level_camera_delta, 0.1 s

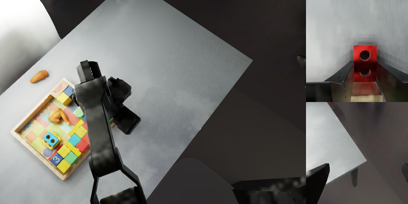R 371 447 279, -25 65 72, 94 -2 34, 86. L -115 719 229, 14 98 16, 77 -1 -63, 24. Camera 733, 0 94 34, 100 0 0

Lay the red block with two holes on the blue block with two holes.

R500500500500500500500 L502486500501500500494
